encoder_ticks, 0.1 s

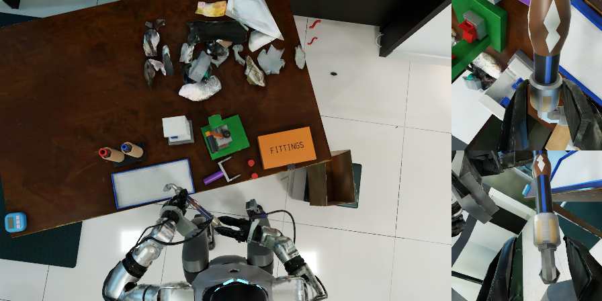R joints 10 -28 25 -14 59 27 40, 147 30 80, 31 95 1, 48 -15 -87, 43. L joints -3 58 -10 -45 51 -4 -63, 247 138 115, 60 -22 -77, -46 69 -56, 26. Camera 261 5 1189, 10 -1 -99, -5 -100 0
2167,1732,2330,1886,2722,2355,2503,43,2016,2704,1939,1540,2632,2002,1327,26

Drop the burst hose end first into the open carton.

2149,1747,2341,1899,2714,2361,2487,42,2016,2704,1939,1540,2632,2002,1327,0
